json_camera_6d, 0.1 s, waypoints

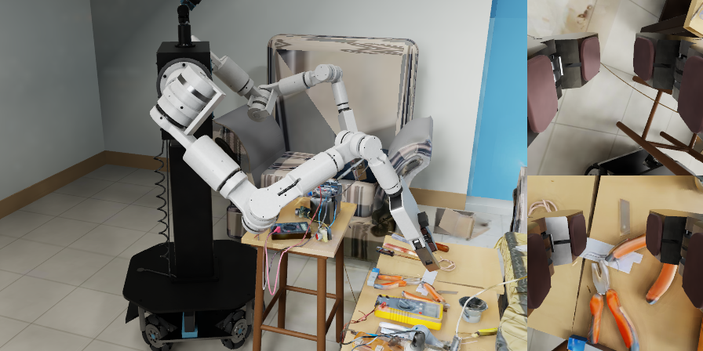R 512 251 1725, 51 73 45, -17 60 -78, 66. L 399 12 2337, 23 97 -3, -2 -3 -100, 38. Base. Camera 956, 0 -94 -34
{"right": {"position": [0.512, 0.251, 1.725], "rotation": [0.844, -0.318, -0.432, -0.173, 0.602, -0.780], "gripper": 0.066}, "left": {"position": [0.399, 0.012, 2.337], "rotation": [0.972, -0.234, -0.007, -0.015, -0.032, -0.999], "gripper": 0.038}, "base": [0.000, 0.000, 0.000]}

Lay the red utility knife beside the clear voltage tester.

{"done": true}
